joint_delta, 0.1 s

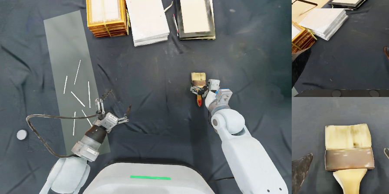R joints -72 68 16 77 26 -18 7, 468 -291 33, 70 1 -71, 1 -100 0, 101. L joints 101 -68 -21 -112 19 0 8, 356 117 224, 82 -40 -41, -55 -73 -40, 101. Camera 302 -1 701, 11 4 -99, 1 -100 -4

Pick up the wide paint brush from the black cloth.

R502502499491498506499500 L500501500500501500500500
